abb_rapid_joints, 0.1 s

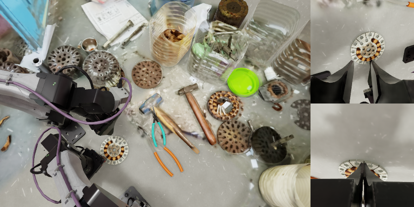R joints 96 95 53 -57 2 -92, 16 2 18, 4 -14 -99, -14 98 -15, 0. L joints -51 55 42 -52 0 -47, 109 53 104, 27 -34 -90, -12 -94 32, 30. Camera 114 -167 799, 23 24 -94, 72 -70 0
T_ROB_R: MoveAbsJ [96.1,94.6,52.8,-56.8,1.6,-92.0], vmax, fine, tool0;
T_ROB_R: g_MoveTo 0.0;
T_ROB_L: MoveAbsJ [-51.3,55.1,42.4,-51.5,-0.4,-47.3], vmax, fine, tool0;
T_ROB_L: g_MoveTo 30.1;

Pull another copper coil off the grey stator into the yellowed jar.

T_ROB_R: MoveAbsJ [96.3,97.0,52.7,-55.7,1.5,-91.8], vmax, fine, tool0;
T_ROB_L: MoveAbsJ [-57.4,69.8,43.8,-50.4,-0.4,-49.4], vmax, fine, tool0;
T_ROB_L: g_MoveTo 30.0;
